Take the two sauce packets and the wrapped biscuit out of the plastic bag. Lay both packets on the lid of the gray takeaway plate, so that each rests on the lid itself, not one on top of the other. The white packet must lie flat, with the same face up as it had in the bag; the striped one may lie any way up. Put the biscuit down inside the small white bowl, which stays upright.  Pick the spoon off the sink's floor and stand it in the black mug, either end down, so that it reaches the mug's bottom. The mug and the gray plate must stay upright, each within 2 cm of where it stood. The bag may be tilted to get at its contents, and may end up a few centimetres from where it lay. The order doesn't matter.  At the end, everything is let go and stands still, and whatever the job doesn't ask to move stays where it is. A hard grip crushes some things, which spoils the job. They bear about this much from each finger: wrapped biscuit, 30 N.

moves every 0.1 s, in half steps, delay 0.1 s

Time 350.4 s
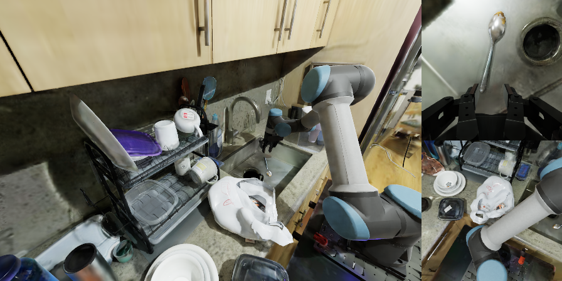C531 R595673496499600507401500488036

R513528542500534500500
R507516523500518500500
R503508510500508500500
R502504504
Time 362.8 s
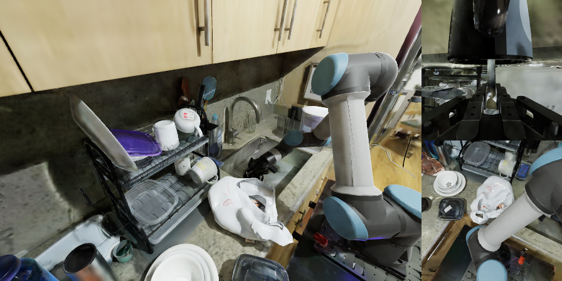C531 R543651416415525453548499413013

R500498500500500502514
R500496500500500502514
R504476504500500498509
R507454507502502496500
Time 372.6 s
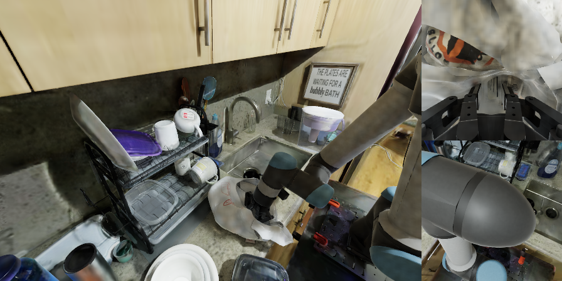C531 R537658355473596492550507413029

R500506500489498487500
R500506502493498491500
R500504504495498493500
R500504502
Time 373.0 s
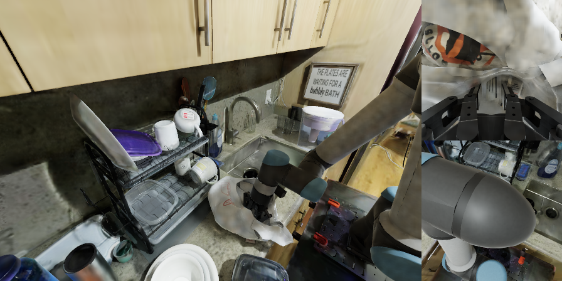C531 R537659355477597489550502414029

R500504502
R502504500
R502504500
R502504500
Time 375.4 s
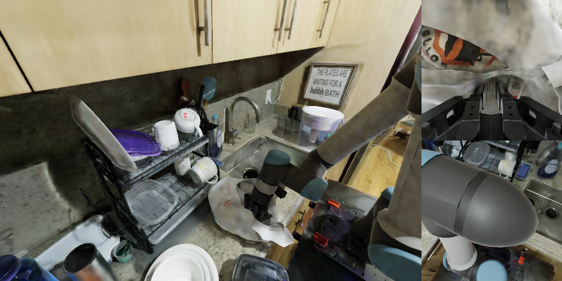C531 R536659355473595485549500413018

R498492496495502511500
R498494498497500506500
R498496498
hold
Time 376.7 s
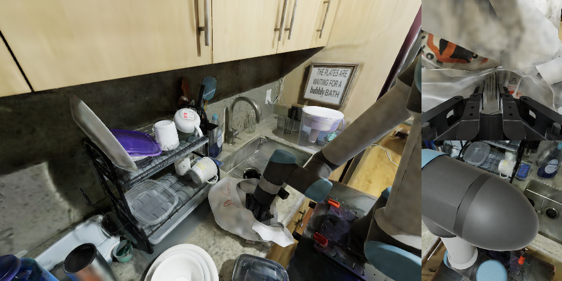C531 R536657353466592481548500412018

R509458491494502503500
R511452493498500498500
R515448494503498490500
R517446492506496485500
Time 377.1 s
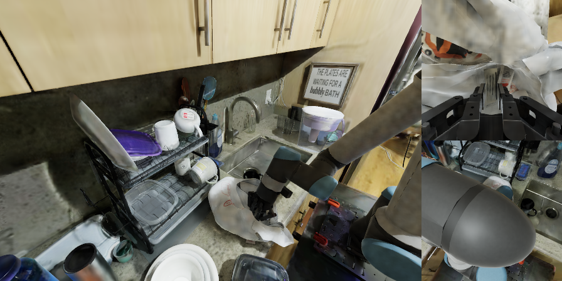C531 R537653352464591479547498412018

R531440495508494483500
R543436497508492483500
R552418500508492483500
R560404501508492485500
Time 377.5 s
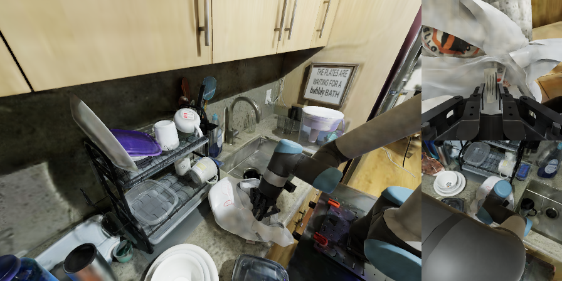C531 R541646351470594481549497413018

R544384485507486489500
R528368467505482492500
R496390429504468496500
R470414394504456498500
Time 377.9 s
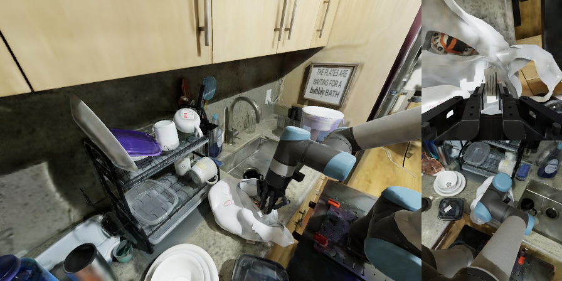C531 R546634349476595482553497415018

R449444365506446499500
R434466348506440499500
R427484339506438499500
R424496335506436501500
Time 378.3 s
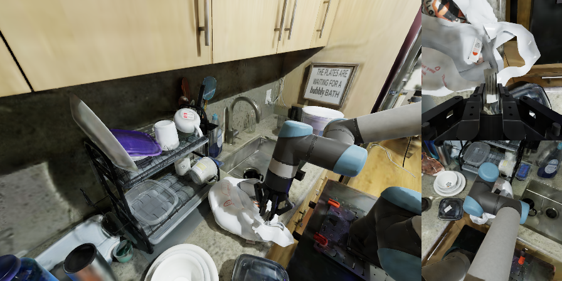C531 R542626335481596479569498428018

R422510334506436501500
R422520336506436501500
R428536351506442501500
R434552366504448500500
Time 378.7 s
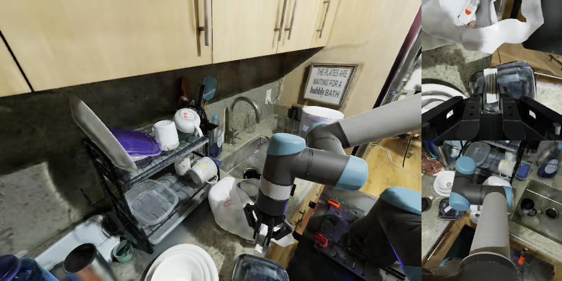C531 R533626315487597477586499449018

R449566396504458500500
R461576421502468500500
R474574449502480500500
R481570468502488500500
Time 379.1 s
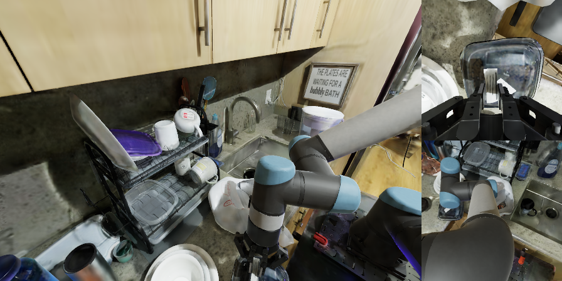C531 R527633301492597477594499466018

R488550483502494500500
R493534491
R496520496
R498512498
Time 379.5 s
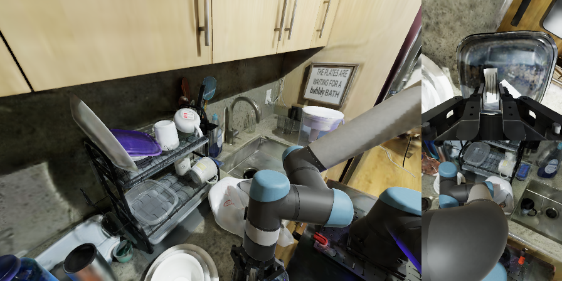C531 R525639298493597477595500469018

R500508500
R500506500
hold
hold
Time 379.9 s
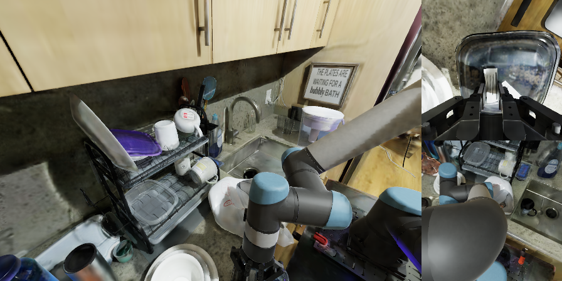C531 R525641298493597477595500469018

hold
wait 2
R500498500500500500508
R500498500500500500508
R500480500500500500508
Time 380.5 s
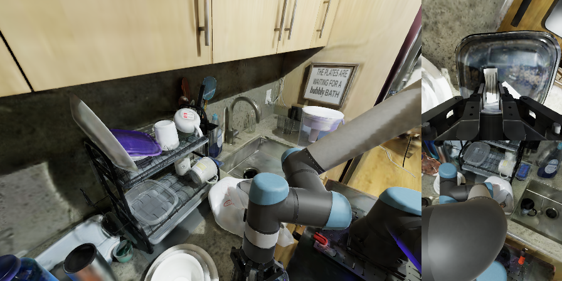C531 R525641298493597477595500469018

R500464500500500500508
R505438513500504502500
R507416523498508502500
R520412559498524502500
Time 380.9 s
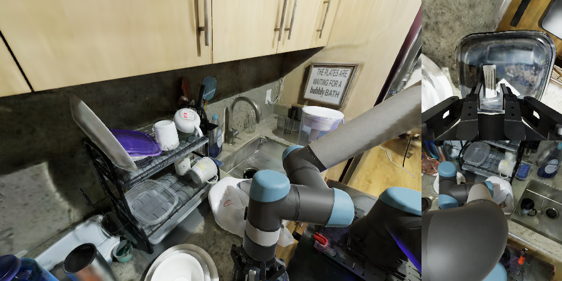C531 R525638298493597477595499469026

R532416592498538504500
R548430630498554504500
R561446660498568504500
R570462681496576504500
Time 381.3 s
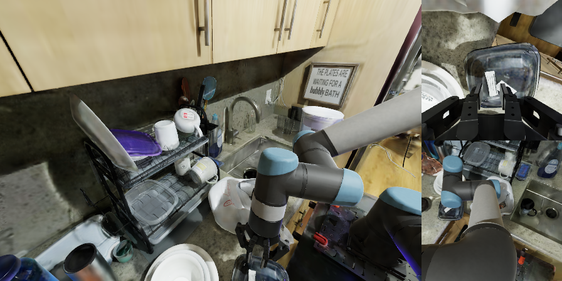C531 R529628308489597478590500456026

R577474694496582504500
R580484700496584504500
R584492703496586504500
R570526685496580504500
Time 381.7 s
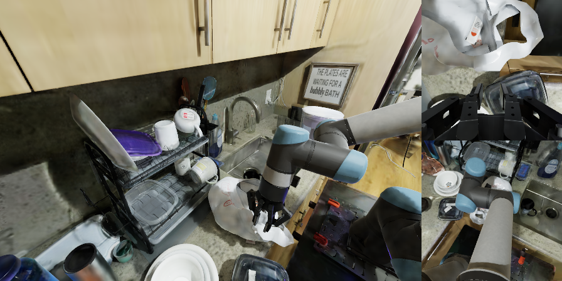C531 R537624331481596481571500430026

R556558665496572504500
R529588616498554504500
R506608573498536502500
R490608535500522502500
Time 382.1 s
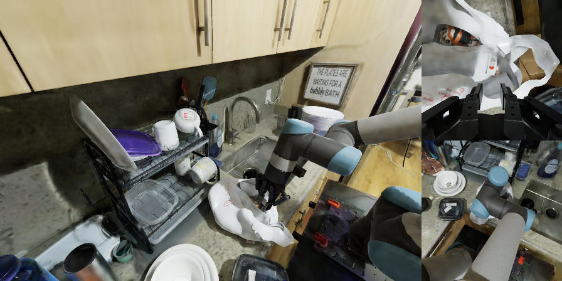C531 R544631352474596487545500411026

R483602512500512502500
R484574502
R490550499
R494528499
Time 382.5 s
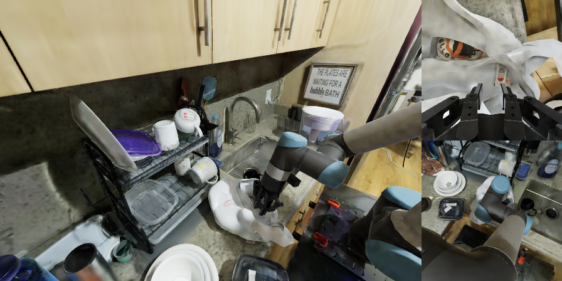C531 R543642354473596488541500409026

R496514500
R498506500
hold
hold
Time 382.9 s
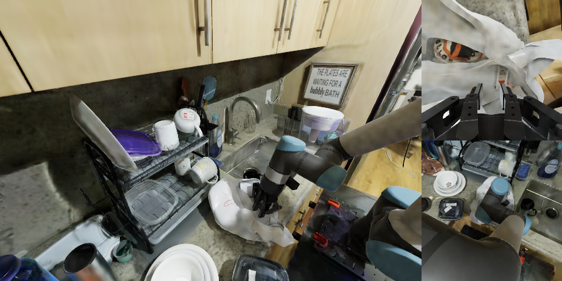C531 R542644354473596488540500408026

hold
hold
hold
R497514488484510498489
R493528475468520498489
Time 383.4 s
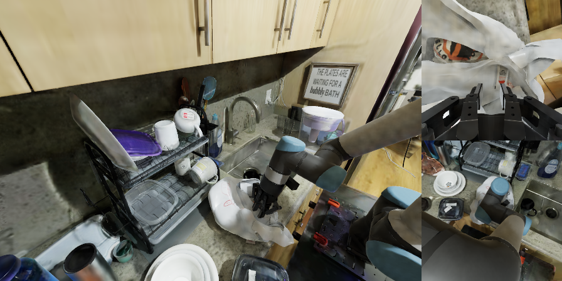C531 R542644353473595488540500408026

R490542465450532498489
R487550458438540497490
R485552458440540497500
R485552458446538498500
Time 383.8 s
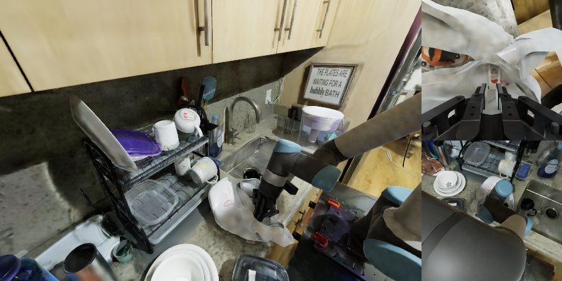C531 R541649349471592475530484406015

R486546466462526498500
R487540472476518499500
R490528481486510498500
R493518489494506499500
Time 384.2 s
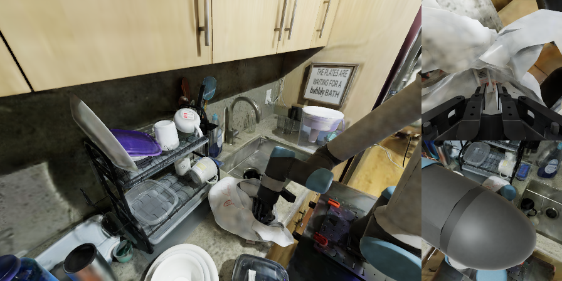C531 R539654345468587462519466408015

R494512497500502498500
R496510504502498498500
R495508508506498497500
R493506509509496495500
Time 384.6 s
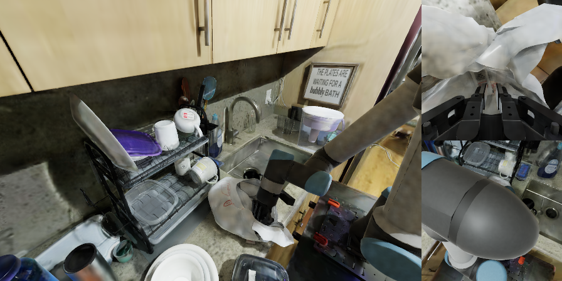C531 R538656344468587461517465408015

R490504515510496497500
R488504519512496497500
R487502523514496502500
R485502525515496506500
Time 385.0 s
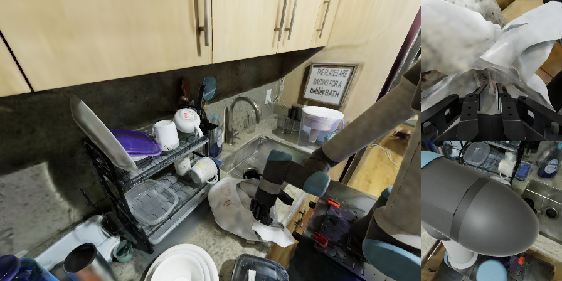C531 R538657345470588464518468407015

R485500526517498512500
R485500526516498516500
R490500521513500513500
R494500515507500509500
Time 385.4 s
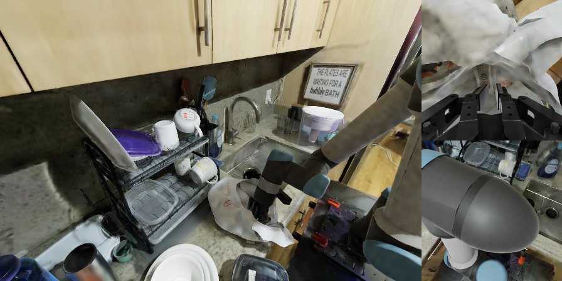C531 R536657348467589469520475405015

R501492510503500506500
R507482507
R517470512512496499500
R526458517521492496500
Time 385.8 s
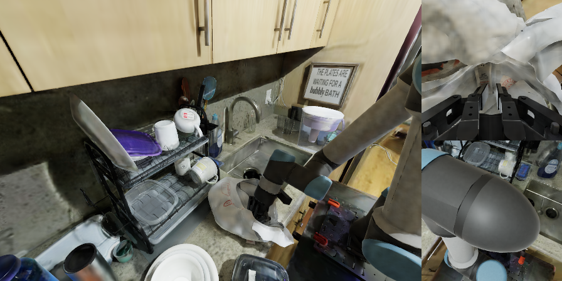C531 R535656349464589471521478405015

R527448525539482490500
R527442531552474484500
R519454524546476485500
R512466519533482490500
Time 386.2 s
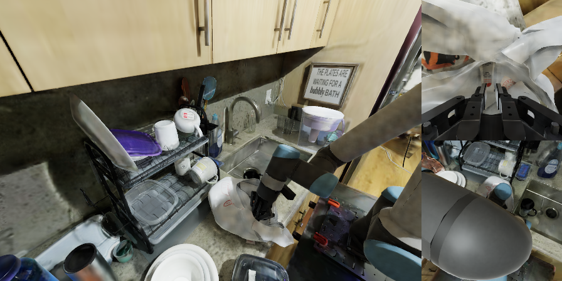C531 R539651351468593481527490404015

R507478513521490494500
R501486508510494497500
R499490506506498499500
R500494504
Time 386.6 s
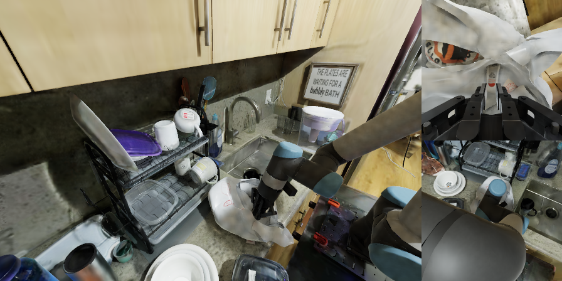C531 R540648353473596490532499405015

R498494504
R500496504
R500498502
hold
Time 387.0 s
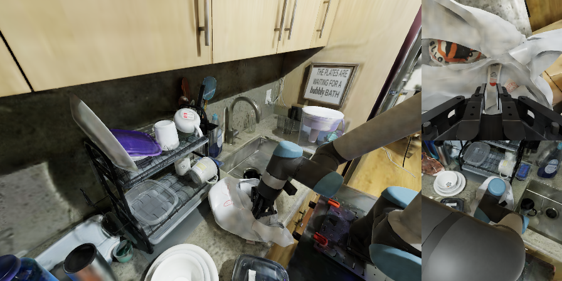C531 R540647353473596491532500405015

hold
hold
R496524496498500500518
R493546491498500500518
R487560489500498498518
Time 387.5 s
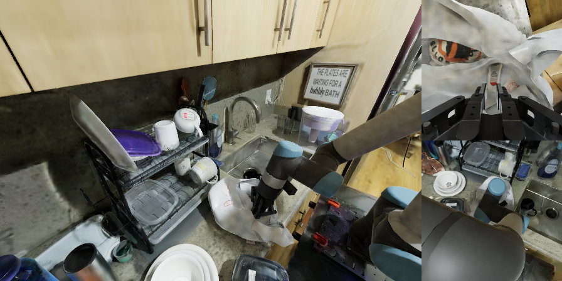C531 R540648353473596491532500405015

R482570484500496496518
R481566486500496496507
R483558486
R489542491
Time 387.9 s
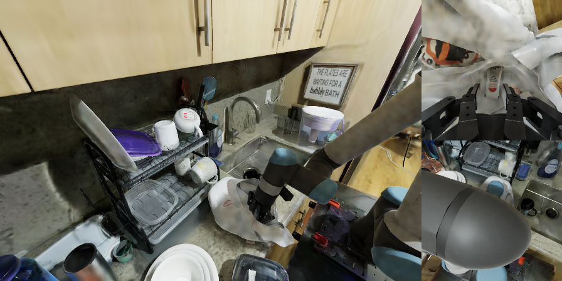C531 R538655352474596491533500406033

R493526493
R496516496
R498508498
R498504498
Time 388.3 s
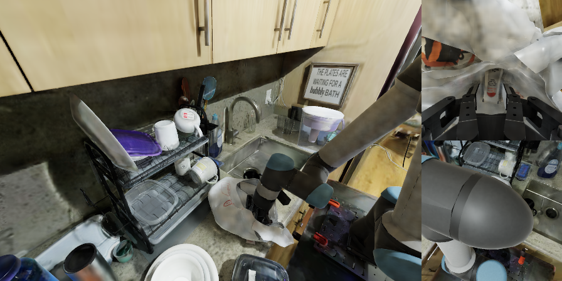C531 R537659351474596490534500406033

R500504500
hold
hold
hold
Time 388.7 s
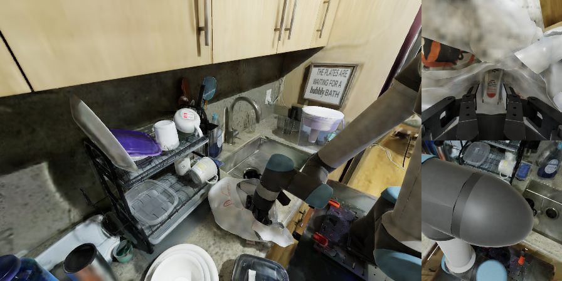C531 R536659351475596490534500406033

hold
hold
R500500498500500500490
R500500498500500500490
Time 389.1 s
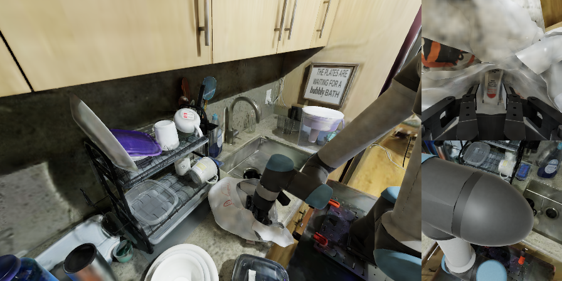C531 R536659351475596491534500406033

R500500498500500500490
hold
hold
hold
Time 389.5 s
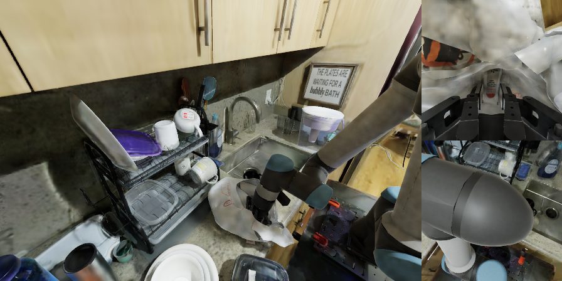C531 R536659351475596491534500406024

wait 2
R500498502500502502500
R498496502497504506500
R496494504496508514500
R494492503494512519500
R491490505494514521500
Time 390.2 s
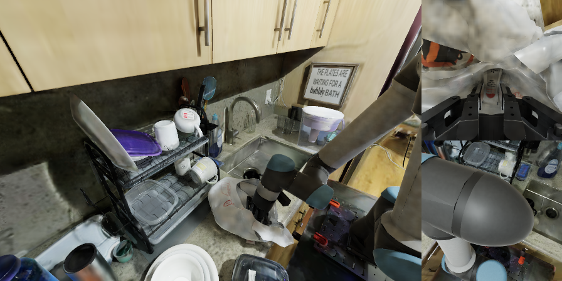C531 R536659351471595490532500405023

R491490505494514521500
R493492505494512515500
R496494504497508510500
R498498504497504506500
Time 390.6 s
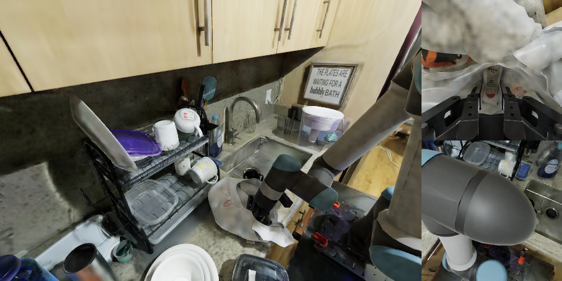C531 R535658351464593490527500404023

hold
hold
hold
hold
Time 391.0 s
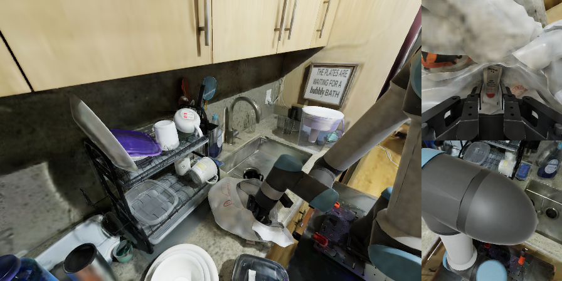C531 R535658352462592489526500404023

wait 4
R502492498498504504500
R504484498495508509500
R504472498491512509500
R502460498489514507500
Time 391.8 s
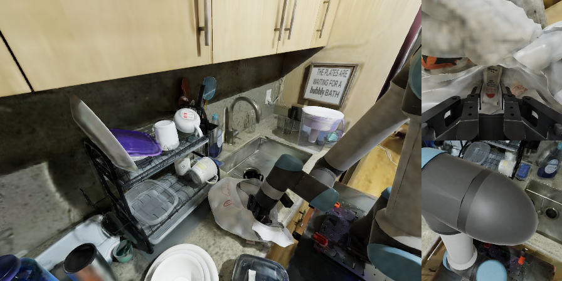C531 R535657352461591489525499403023

R507454495491508491500
R511450491494502477500
R519450490500494462500
R524448487503488452500
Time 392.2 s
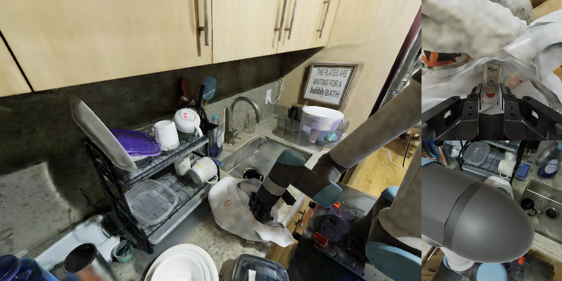C531 R536653351462592487521495402023

R538442484508486447500
R550434481510486445500
R563414481510488447500
R568396481512490449500
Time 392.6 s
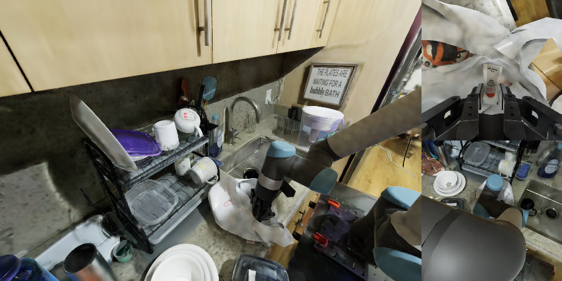C531 R540647349483598487525492403023

R554376464508480467500
R538362448504470482500
R512384415500450498500
R490412388495434509500
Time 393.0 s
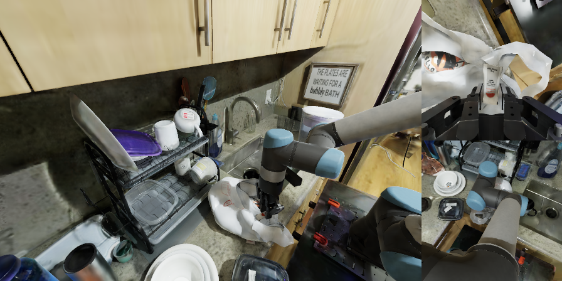C531 R547634346500599490531490405023

R475442366492420517500
R466464353490412521500
R461480347487408523500
R459490344487406523500
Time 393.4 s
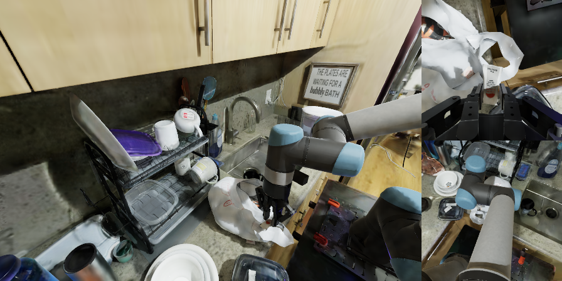C531 R545626331498599486558490419023

R457502342487406523500
R457510342487406523500
R460528351489412523500
R461544359490416521500
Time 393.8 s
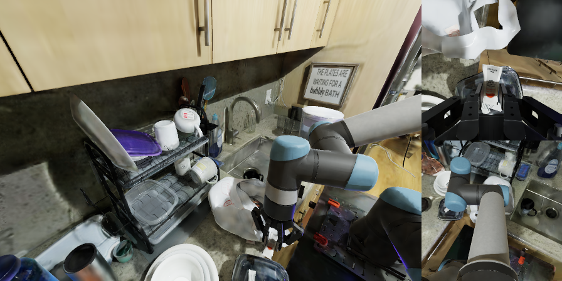C531 R540626313496598480585493448023

R468560386492434517500
R476574411492448513500
R485574440495466509500
R492572461497478506500
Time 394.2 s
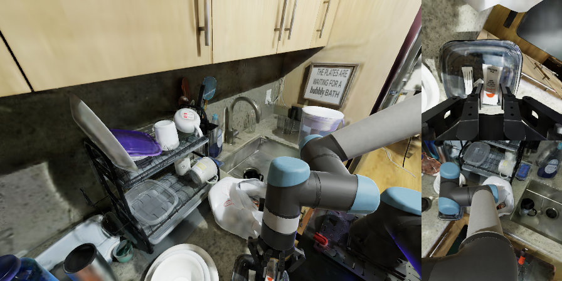C531 R536633298495597475597498475023

R496552477498488504500
R499534488500494502500
R501518492
R501508494
